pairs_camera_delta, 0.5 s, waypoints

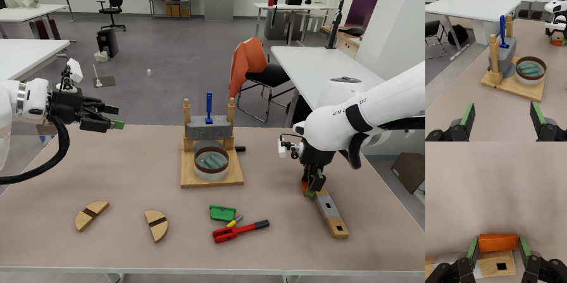R 298 142 731, -4 84 54, 16 -53 83, 58. L -253 -65 640, 78 11 61, 47 55 -69, 81. Camera 563, 3 -79 -61

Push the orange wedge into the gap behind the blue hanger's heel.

R: position x=+1 y=-21 z=-17 rotation rx=+0.3 ry=-0.1 rz=+0.2 grip=-40 | L: position x=+0 y=+0 z=+0 rotation rx=+0.1 ry=+0.0 rz=-0.2 grip=+1
